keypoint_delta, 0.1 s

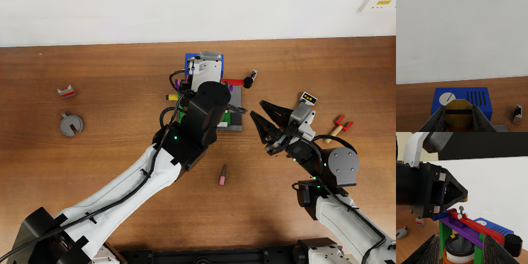R 141 505 255, -73 -18 66, 67 0 74, 35. L 18 498 357, 4 23 97, 100 0 -4, 24. Camera 787, 1 93 37, 100 -1 0

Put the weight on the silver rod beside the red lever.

R500500500 L500509499476494501524494499
